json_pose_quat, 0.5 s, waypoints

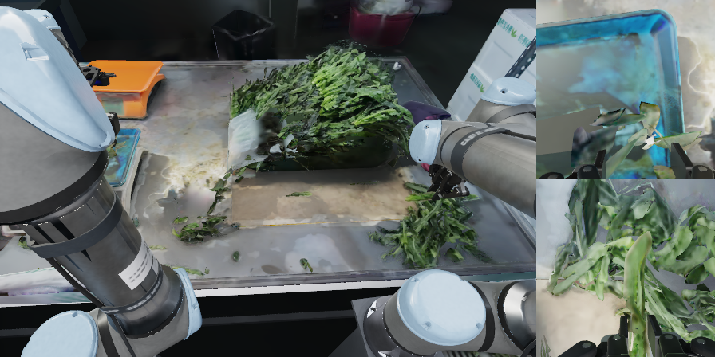R 292 -493 112, 0 0 -100, -100 1 0, 21. L 519 380 176, 0 0 -100, -18 -98 0, 56. Camera -113 5 725, 63 -8 -77, -12 -99 1
{"right": {"position": [0.292, -0.493, 0.112], "rotation": [0.001, -0.704, 0.710, 0.000], "gripper": 0.021}, "left": {"position": [0.519, 0.380, 0.176], "rotation": [0.000, 0.996, -0.089, 0.000], "gripper": 0.056}}

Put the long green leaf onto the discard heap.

{"right": {"position": [0.274, -0.542, 0.063], "rotation": [0.002, -0.710, 0.704, 0.000]}, "left": {"position": [0.565, 0.553, 0.164], "rotation": [0.000, 0.999, -0.039, -0.003]}}
